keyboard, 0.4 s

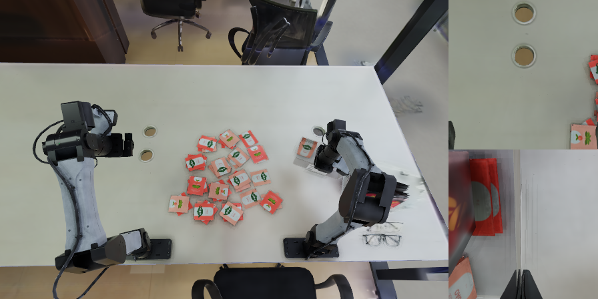R 407 904 399, 1 100 5, -36 5 -93, 2. L -323 664 358, -2 88 48, 100 0 3, 98. Camera 969, 2 89 46, 100 -2 0

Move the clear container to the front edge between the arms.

R> a1 r28 w2 x2
